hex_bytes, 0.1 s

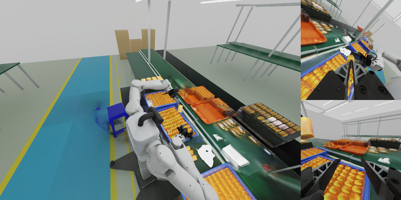R 368 813 534, 66 16 73, 74 2 -67, 65. L 296 689 720, 52 40 -75, -47 -59 -65, 5. Camera 1024, 0 67 75, 100 0 0

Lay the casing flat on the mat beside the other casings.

8FB66783D8E1904749336800800800800800800FFF
